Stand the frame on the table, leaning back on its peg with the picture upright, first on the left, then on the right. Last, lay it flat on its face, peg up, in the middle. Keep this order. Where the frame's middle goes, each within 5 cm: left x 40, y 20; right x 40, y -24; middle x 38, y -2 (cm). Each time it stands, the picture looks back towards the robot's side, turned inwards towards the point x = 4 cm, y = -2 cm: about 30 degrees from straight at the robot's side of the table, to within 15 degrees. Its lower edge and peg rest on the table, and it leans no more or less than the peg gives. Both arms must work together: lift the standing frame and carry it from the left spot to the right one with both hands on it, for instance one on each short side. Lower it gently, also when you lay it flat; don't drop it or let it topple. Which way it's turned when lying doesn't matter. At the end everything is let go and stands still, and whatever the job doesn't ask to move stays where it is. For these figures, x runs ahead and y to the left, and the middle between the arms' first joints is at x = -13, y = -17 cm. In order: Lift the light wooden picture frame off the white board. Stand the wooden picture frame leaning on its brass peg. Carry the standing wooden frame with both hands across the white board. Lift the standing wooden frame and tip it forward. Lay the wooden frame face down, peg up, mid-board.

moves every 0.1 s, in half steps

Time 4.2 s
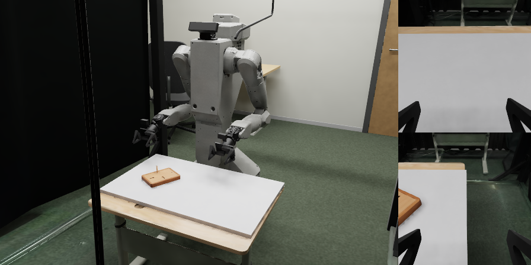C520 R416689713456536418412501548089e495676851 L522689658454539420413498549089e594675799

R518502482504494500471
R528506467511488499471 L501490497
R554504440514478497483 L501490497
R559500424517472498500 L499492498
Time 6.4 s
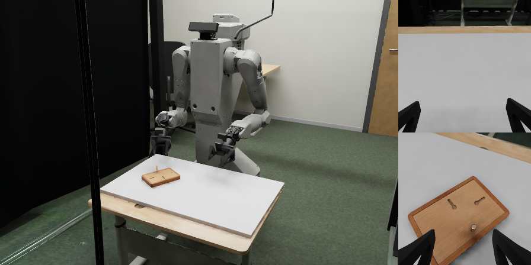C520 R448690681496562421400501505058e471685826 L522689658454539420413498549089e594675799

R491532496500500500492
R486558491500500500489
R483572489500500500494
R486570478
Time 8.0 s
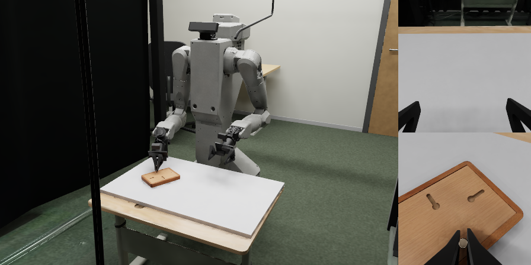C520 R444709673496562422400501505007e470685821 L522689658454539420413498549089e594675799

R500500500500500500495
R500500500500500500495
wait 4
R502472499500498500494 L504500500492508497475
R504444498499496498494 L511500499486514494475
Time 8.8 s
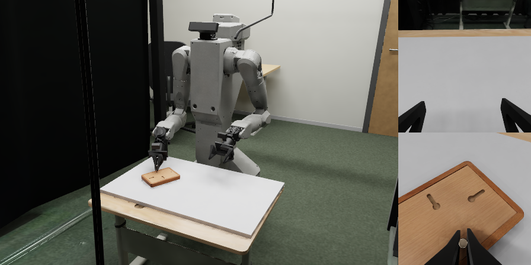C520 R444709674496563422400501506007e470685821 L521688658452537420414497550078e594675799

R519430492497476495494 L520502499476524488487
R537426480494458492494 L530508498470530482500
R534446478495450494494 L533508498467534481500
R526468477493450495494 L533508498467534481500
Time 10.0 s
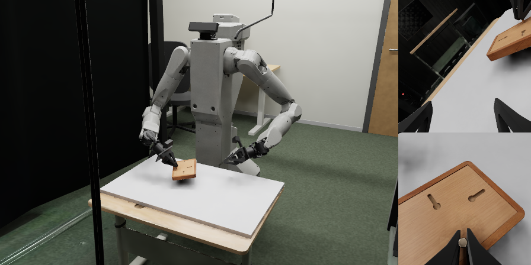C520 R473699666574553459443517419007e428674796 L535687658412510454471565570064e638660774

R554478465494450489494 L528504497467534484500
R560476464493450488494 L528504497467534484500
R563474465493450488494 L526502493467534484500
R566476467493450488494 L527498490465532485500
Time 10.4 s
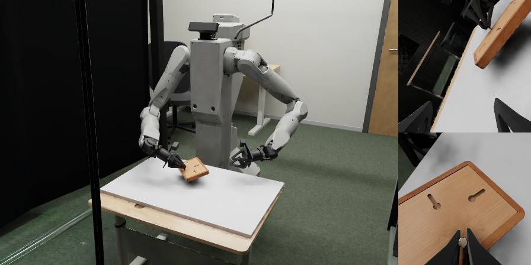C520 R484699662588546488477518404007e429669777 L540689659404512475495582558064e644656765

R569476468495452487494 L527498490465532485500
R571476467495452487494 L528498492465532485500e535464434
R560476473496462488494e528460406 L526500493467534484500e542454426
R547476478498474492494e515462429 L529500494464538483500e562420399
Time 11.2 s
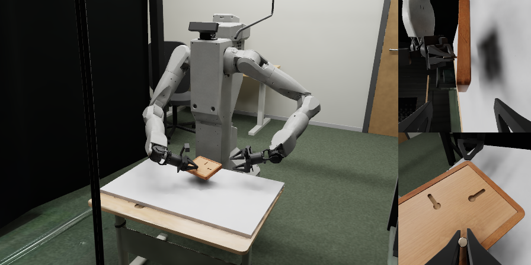C520 R499696657591539516510517402007e435661754 L540692658403525505525595518064e653642739

R500494500e479486495 L468498490
R494490497 L486498499e499496485
R495488494 L496496497e503490489
R504498503
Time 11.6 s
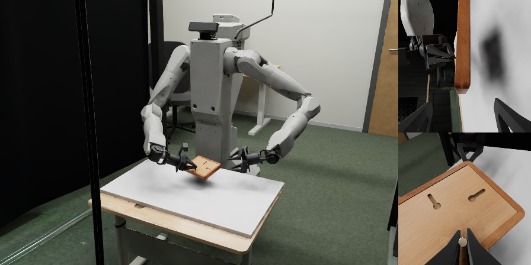C520 R497695656591539515510516402007e433660754 L537692658403525505525595518064e652642736

R505502504
hold
hold
R501496497
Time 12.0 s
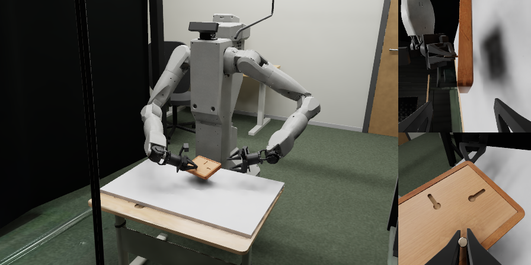C520 R498696657591539516510517402007e433660754 L537692658403525505525595518064e652642736

hold
hold
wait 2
L480504501498500501500
L460508505496500502500
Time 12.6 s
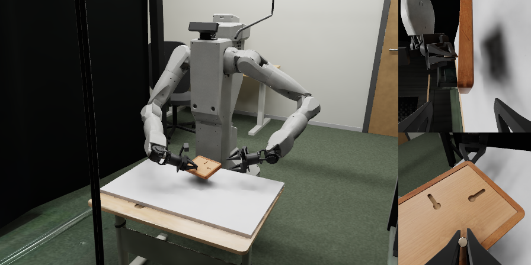C520 R498696657591539516510516402007e433660754 L535692658403524504525595518064e652643735

L436512507e481510467
L421518508496500502500e474514459
L437512504
L453494484495500503500
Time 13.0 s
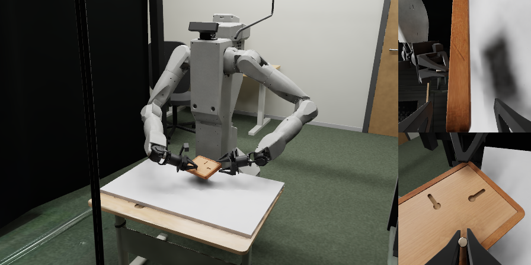C520 R498696657591539516510516402007e433660754 L522695660403524504524596516064e648646731

L475494491496500502491e491500478
L488504502500500500491e501492484
L502504504501502497482
L504498495500500500482
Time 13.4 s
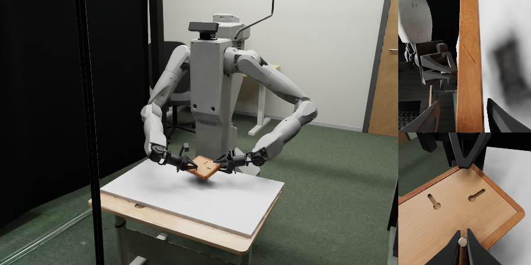C520 R498696657591539516510516402007e433660754 L519695660403522504523596516044e646646728

L502502499500500500482
L503504501500500500482
L501502502500500500482
L500498500500500500483
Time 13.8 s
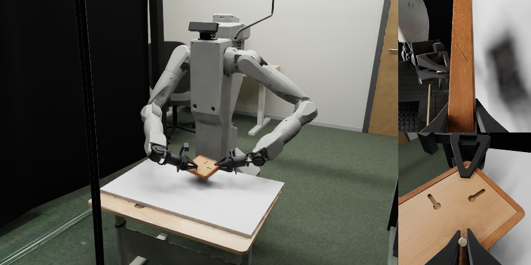C520 R498695657591538516510516402007e433660754 L520696659403524504524596515022e646646728

L499496498500500500485
L499498498500500500491
L500500500501500502491
L500500500500500500491
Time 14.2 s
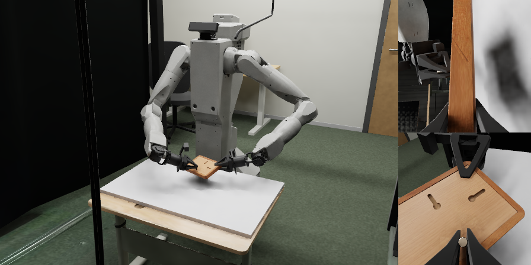C520 R498695657591538516510516402007e433660754 L520696659403524504524596516022e646646728

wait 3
R498502501500500500540
R498500501500500500540
R499500498500500500537
R501500497500500500516 L498494501
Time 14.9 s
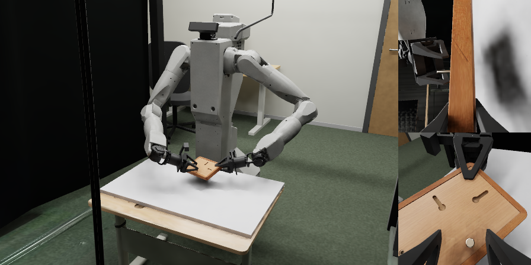C520 R498695657591538516511516402047e433660754 L521697659403525504525595516022e646646728

R499500498500500500505 L498494501
L496496502
L498496501
hold
R496498497500500500516
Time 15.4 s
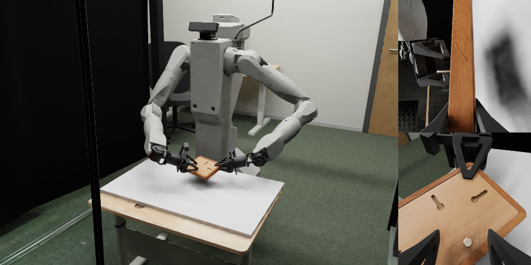C520 R498695657591538516511516402052e433659754 L520697659403525504525596516022e647646728

R492496497500500500516
R487492498500500500510 L507498492510496497490
R485490497e475484495 L515496485519492492490e523456466
R484488495e470480495 L525492475529488487490e532434454
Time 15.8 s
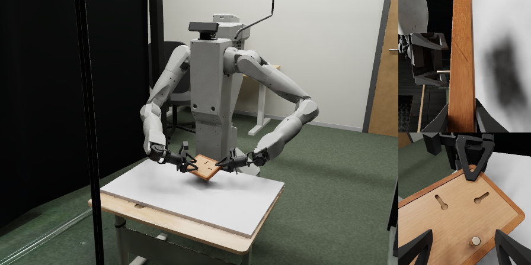C520 R497693657591537518513516402064e431658753 L521696658404526503526593527022e648643726

R473486492 L538488464534486480490
R471480488 L541480454534484480490
R476482488 L536480456534486480490
R484482482503504501500 L535486463539486479490
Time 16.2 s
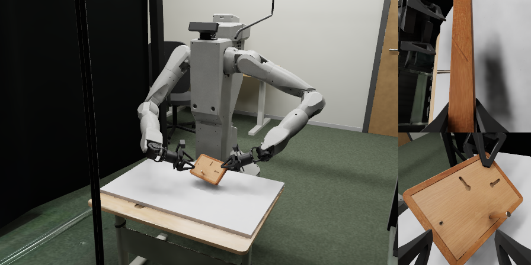C520 R494691655591538517512516402064e428656752 L528694652407537500532580551022e653631718

R487482475504506503500e483472480 L535486463539486479490
R499486469505506502500e490470472 L536486461537486480490
R503488462505506504500 L537484458537486480490
R509494461505506502500 L538484455537484480490
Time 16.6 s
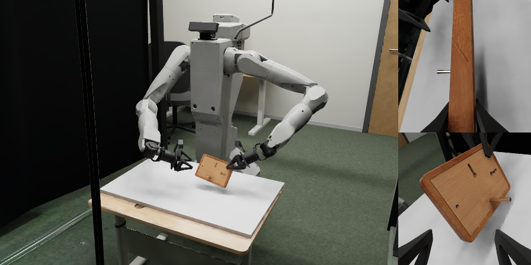C520 R491688650591539515507520402064e427651747 L535692645413550503534554577022e655623712

R523498467504506500500 L537486458539484479490
R532498470504506500500 L536486456539484479490
R530502471507504501500 L536484456539486479490
R525502471507504501500e520482469 L535484455537486480490
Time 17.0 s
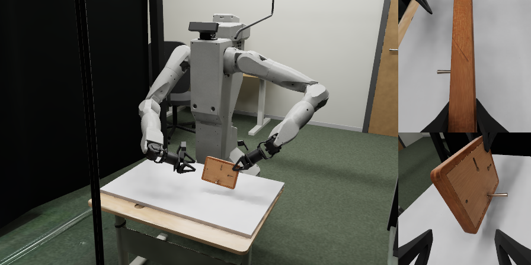C520 R496689644591539513504524403064e432649742 L542689638420560510530524592022e654620708

R526500468505506502500e518480470 L534482453538484482490
R521498466504506503500 L532482454540484481490
R523496466504506500500 L531482456540484481490
R526500468505506502500 L530484457541484483490
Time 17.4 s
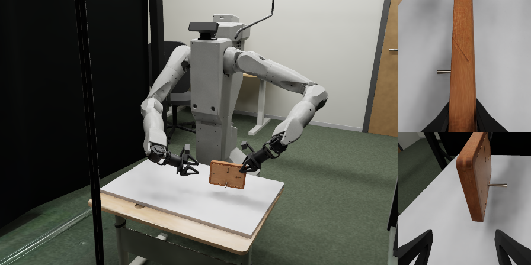C520 R500689639591539512501527404064e435647738 L549687630427566516520498598022e651620704

R529500469507506501500 L530484457541484483490
R526500473504504500500 L525506466537486485490
R524500472504504500500 L524526474535486486490
R521500475504504500500 L515540494523494492490
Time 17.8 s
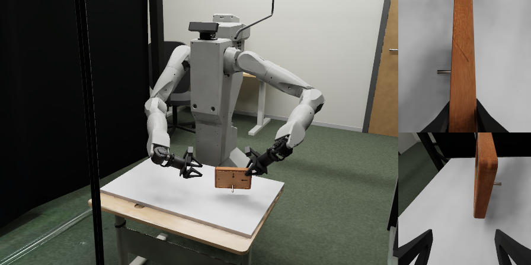C520 R504689633591540510497530405064e442644733 L555689623432569526506470595022e645625700

R521498475504506500500 L506542511512498498490
R518498479 L502528517507502501490
R518500482503504501500 L503518514
R513500486e511484483 L504514512
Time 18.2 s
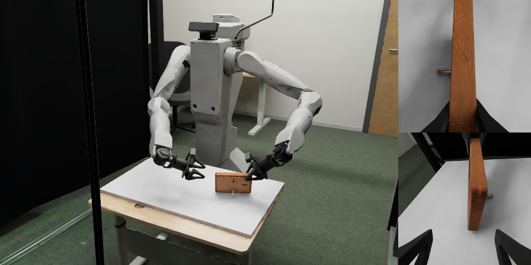C520 R507689630592539508495532406064e446643729 L555695624433569527505467594022e643628700

R511500487503502501500e509482484 L504514512
R505500488 L505516513
R507498487503502501500 L503518514
R505498493 L504516512
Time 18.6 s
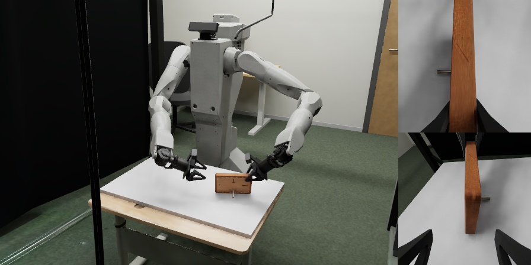C520 R509690628591540508494534406064e448640727 L555695624432568527505468594022e643629700

R504500495 L506512511
L504510512
L504510512
L504510512
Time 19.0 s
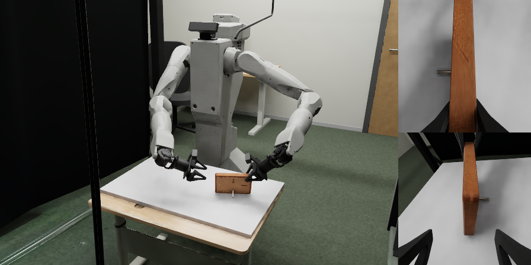C520 R509690627591540508493534406064e449640727 L555695624432568527505468594022e643629700

L504510512
L503508510
L502506508
L504506507
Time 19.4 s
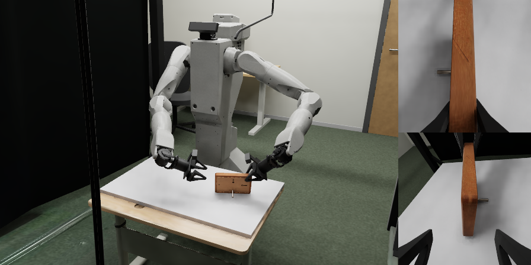C520 R509690627591540508493534406064e449640727 L555695624432568528506467594022e643629700

L503506505
L502504504
L502504504
L502504504
L502504504
L501502502
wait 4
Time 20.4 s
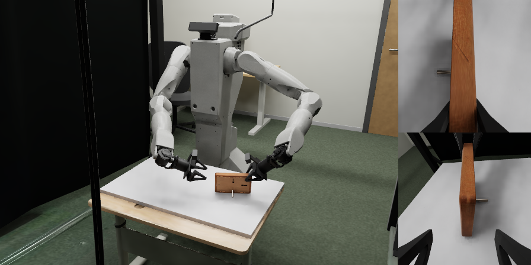C520 R509690627591540508493534406064e449640727 L555695625432568528506467594022e643629700

L501502502499500498540
L501502502499500498540
L501500497500500500534
L498488488498498501513
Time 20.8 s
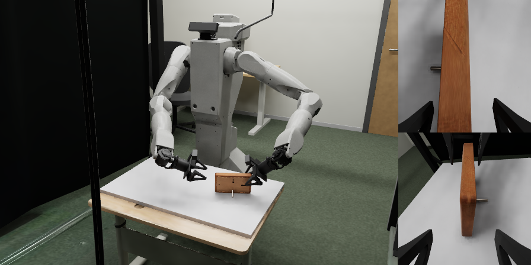C520 R509690627591540508493534406064e449640727 L555698627433568530507465593063e643629701

L497488490
L498490492
L500494496
hold
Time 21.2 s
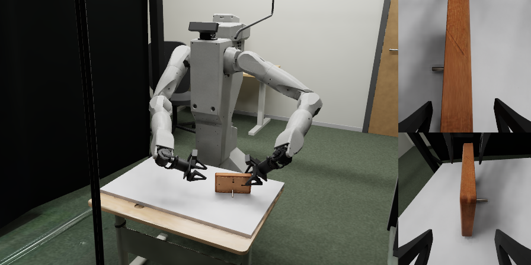C520 R509690627591540508493534406064e449640727 L555698626433568530506465593064e643629701

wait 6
R522504500
R546508496501502502500
R573518498
R589524501501500502500
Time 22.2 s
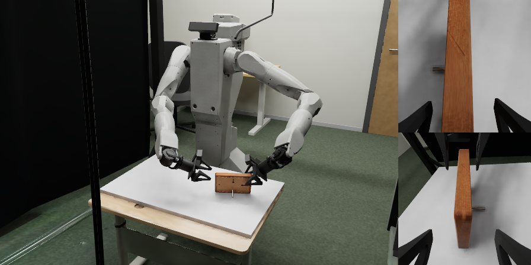C520 R517690625591541506491534406064e453640726 L555697626433568530506465594064e643629701

R580528505
R558524508
R527514504500500500495 L500500500500500500495
R504510503501502502495 L500502500498500501495
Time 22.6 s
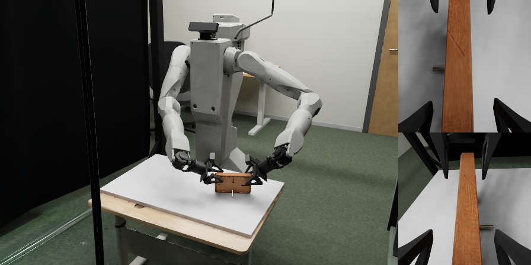C520 R529694627591541508493534406062e461641725 L555697626433568529506465594061e643629700

R494508501501502502490 L500500500498500501490
R491506500501500502490 L501500502500500500490
R496504500498500501490 L499502503502500499490
R498502501498500501490 L499502503500500500490
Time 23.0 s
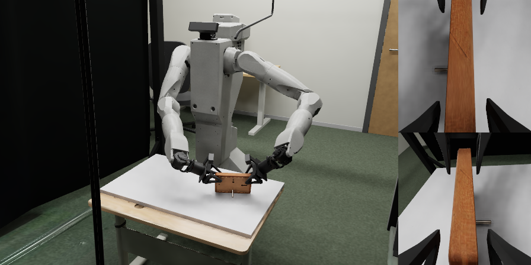C520 R527694627591541507492534406046e460641725 L555697626433568529506466594045e643629700

R499502503500500500490 L500502500500500500490
R498502501500500500490 L501502502500500500490
R498502501500500500490 L500500500500500500490
R500502500500500500490 L501500502500500500490
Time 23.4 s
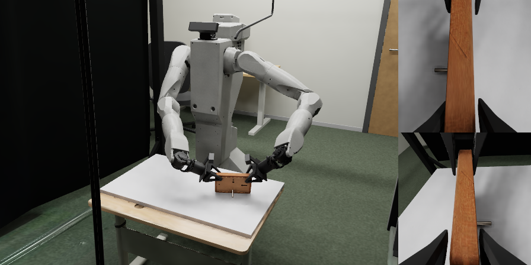C520 R527694627591541507492534406030e460641725 L555697626433568529506466594029e643629700

R500502500500500500490 L500500500500500500490
R500500500500500500490 L500500500500500500490
R500500500500500500490 L500500500500500500490
R500500500500500500490 L500500500500500500490
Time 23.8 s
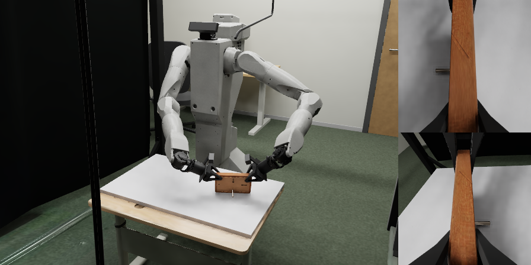C520 R527694627591542507492534406022e460641725 L555697626432568529506466594022e643629700

R500500500500500500495 L500500500500500500495
R500500500500500500495 L500500500500500500495
R500500500500500500495 L500500500500500500495
R500500500500500500505 L500500500500500500505
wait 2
R496474502 L496474502
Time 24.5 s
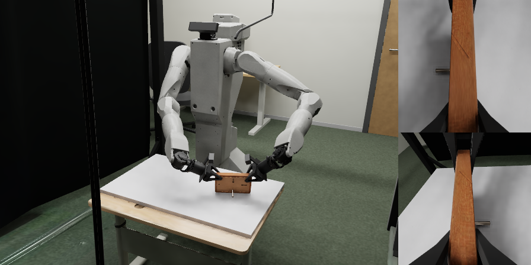C520 R527694627591542507492534406022e459641725 L555697626433568529506466594022e643629700

R494448505 L493448504500502500500
R458434524500512500500 L459432512500512500500
R428434543499520498500 L428432522498520501500
R403456556499526498500e356554605 L397452532497526504500
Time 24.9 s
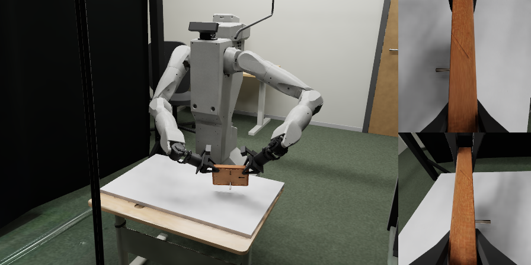C520 R524685629591542504489534407022e448644730 L551688627436570532510466594022e643626699

R408476557500524500500e380550599 L417478530501518506500
R403490565502526499500e390552612 L408490540503522505500
R427492554500522500500e417540591 L438486528503516505500
R416494555499524498500e420536601 L418486529500520504500
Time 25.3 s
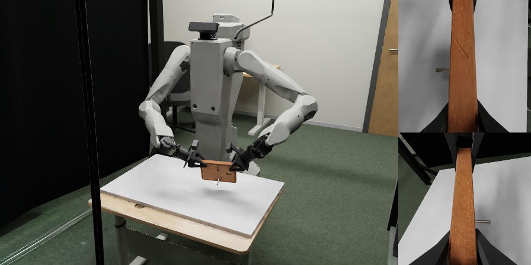C520 R509683640590542491475534409022e429653748 L535686634440569541523465591022e635632694

R438496542500516500500 L441490522500512504500
R428500544502518499500 L423490520497518504500
R446500531500514500500 L448492516501512502500
R431494541499520498500 L429488519498518501500
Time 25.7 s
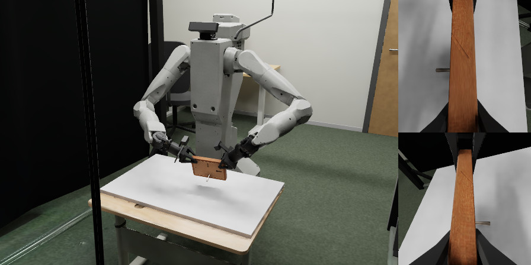C520 R498682648589542482466534412022e419657762 L524685638444568548533465588022e627637691

R411502558502524499500 L401494532498522501500
R428500544500520500500 L425494521498518501500
R416504551500520500500 L413496528499518503500
R410500556501526502500 L403494535501524502500e424510463
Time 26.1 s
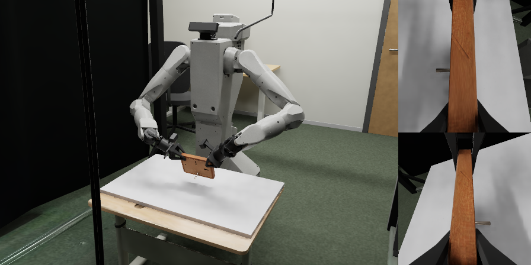C520 R484683657586542470454535418022e411659779 L508686645451567555544465582022e615642686

R393498568500532500500e466514629 L381490540498530501500e402506452
R379504575500532500500e466508638 L365492544498530501500
R386504576500532500500e471500633 L365492544498530501500
R390504578500532500500e472490635 L372490545499530503500
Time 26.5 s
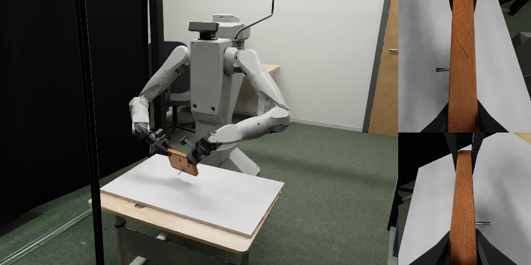C520 R464683670578542453439535429022e406660802 L485686653463568563560465572022e595643679

R391506580500532500500 L371492547499530503500e377490463
R390506578500532500500 L370492548499530503500e373482465
R401522570500530500500 L379508541498528501500
R407538563500528500500 L386526537498526501500
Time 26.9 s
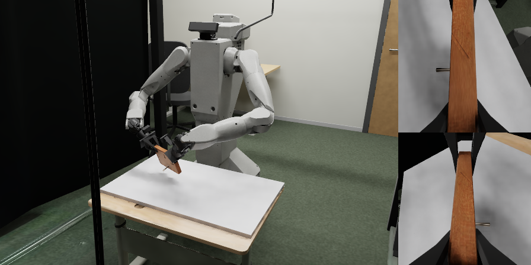C520 R445684683568541439426534442022e402657823 L463687662475567569572465560022e574642674

R441552542502516499500 L423542525498516501500
R472556524504508500500 L457546516500508500500e445490495
R489540506 L488534502e482482487
R496520497e516514501 L499514494
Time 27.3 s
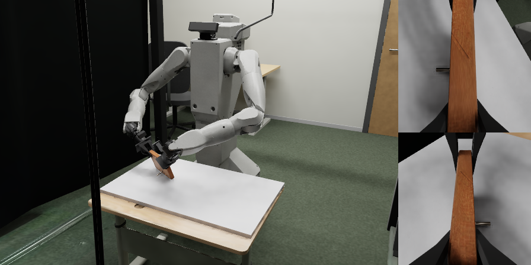C520 R439694688564542436423536446022e402655830 L456697666480567571576465555022e563642674

R495510494e515514499 L495500487
R499510494 L498506492
R498514496 L498512496e497484490
R496516497 L501514497e498482488
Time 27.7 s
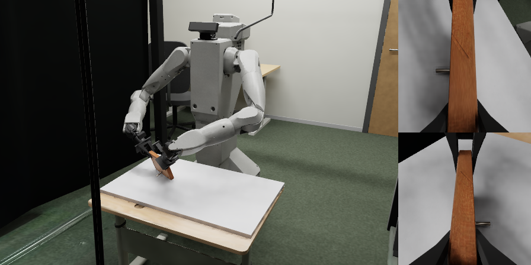C520 R439694687564541436424535446022e404657829 L456697665479567571576465555022e562641673

R496512497 L500508496
R495508498 L501506493
R495506498 L500506496
R495506498 L501506497
R494506497 L501506497
R495506498 L500506496
R495506498 L501506497
R495506498 L501506497
R495506498 L501504497
R495506498 L499504498
R496504500
R496504500
R496504500
R497504499
R497504499
R497504499
R496504500
R497502499
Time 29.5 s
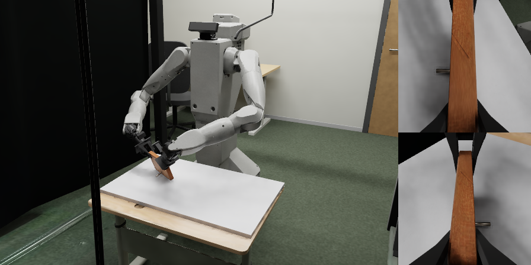C520 R439694687564540435423535446022e404657829 L455697665479567571576465555022e562639672

hold
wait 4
R497502499500500500540 L500500500500502500540
R498502501500500500540 L500500500500502500540
R509492504496496497532 L502490508505502502531
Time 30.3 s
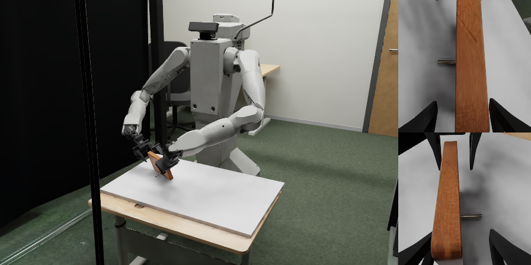C520 R436698686561544434421534449057e404657829 L456700663479570569575466557058e562639672

R517482502495496496512 L496482509506502503511
R514486501496496497500 L498488505
R507494501 L499494503
R503496501 L500496500
